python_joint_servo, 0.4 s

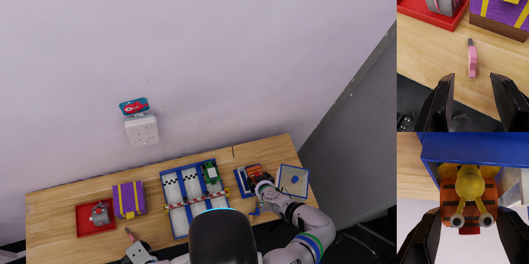R joints -43 -53 81 17 -98 3 21, 336 -175 48, 70 9 -70, -21 97 -9, 50. L joints 31 24 -30 -7 -37 -19 43, 121 236 49, 66 47 -58, 58 -81 0, 35. Camera -32 31 1159, 44 -1 -90, -5 -100 -1
right.servo_j([-0.744, -0.919, 1.411, 0.303, -1.717, 0.049, 0.372])
right.gripper.move(0.050)
left.servo_j([0.548, 0.421, -0.519, -0.120, -0.646, -0.338, 0.758])
left.gripper.move(0.035)

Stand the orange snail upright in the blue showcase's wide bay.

right.servo_j([-0.764, -0.917, 1.459, 0.302, -1.681, 0.069, 0.373])
right.gripper.move(0.008)
left.gripper.move(0.034)
